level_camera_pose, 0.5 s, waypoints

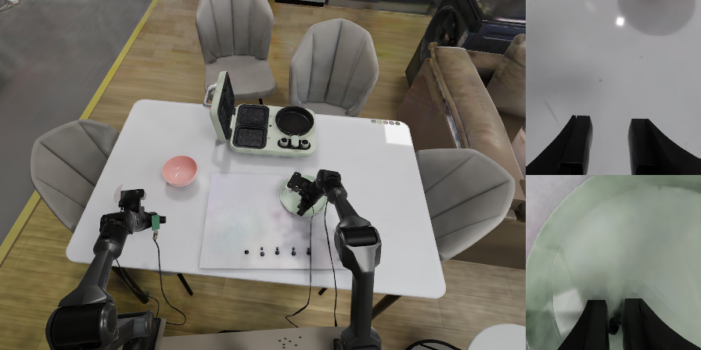R 175 1005 558, -23 96 14, 50 -1 87, 8. L -338 886 425, -4 88 47, 100 1 8, 24. Camera 1029, 2 83 56, 100 -3 0
R544751389477596514550499587008 L415721356496588547600501508024

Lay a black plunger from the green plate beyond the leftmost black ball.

R541743387477596513549500587004 L415721356495588547600501508023
